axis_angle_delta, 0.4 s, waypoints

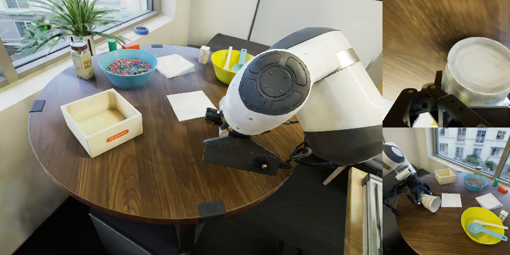R 522 71 27, 22 -62 -75, 94 34 0, 73. Camera 423 511 400, 33 -67 -67, -85 -51 10

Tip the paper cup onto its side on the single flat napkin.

position: 0.0 0.0 0.2; rotation: 0.99 0.16 0.01 0.7; gripper: 7.2
